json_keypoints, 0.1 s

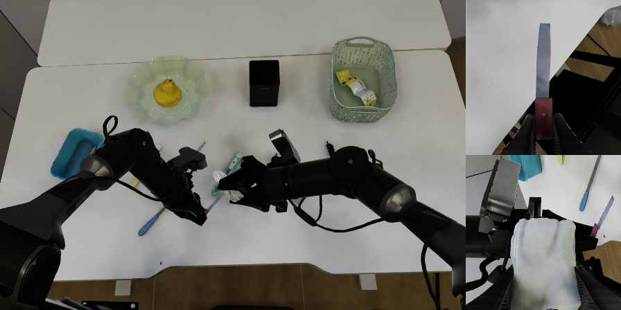R 233 43 226, 2 88 -48, -29 -46 -84, 37. L 209 115 128, -31 -45 -84, -51 -66 55, 10. Camera 8 1 887, 41 6 -91, 4 -100 -5
{"right": {"points": [231.5, -61.9, 283.4, 241.8, 56.2, 249.4, 225.0, 30.1, 201.6]}, "left": {"points": [245.9, 168.7, 228.1, 200.9, 104.7, 135.9, 216.4, 124.8, 119.3]}}

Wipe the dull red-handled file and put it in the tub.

{"right": {"points": [232.7, -57.3, 284.3, 236.5, 52.7, 235.5, 230.4, 43.7, 218.7]}, "left": {"points": [245.5, 169.5, 236.1, 204.5, 106.6, 141.9, 214.6, 119.9, 130.8]}}
